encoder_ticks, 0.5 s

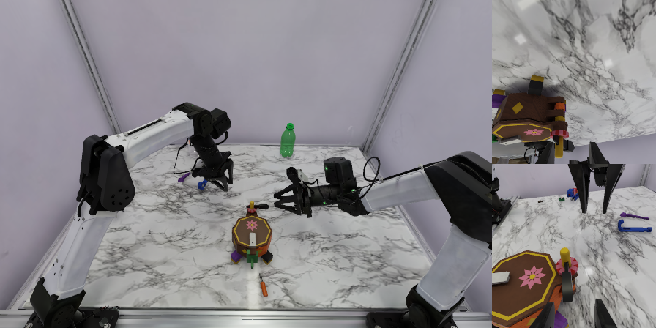R joints 26 99 42 27 -54 -21, 293 -101 130, 9 95 -29, 99 -12 -6, 28. L joints -37 134 132 -80 24 -105, 348 55 142, -12 -39 -91, 92 -40 5, 30. Camera -174 1 659, 77 -1 -64, 0 -100 1
2349,3175,2529,2354,1429,1810,28,1628,3571,3547,1143,2317,859,30

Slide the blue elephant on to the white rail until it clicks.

2356,3106,2592,2151,1557,1862,28,1694,3483,3451,1165,2234,951,43
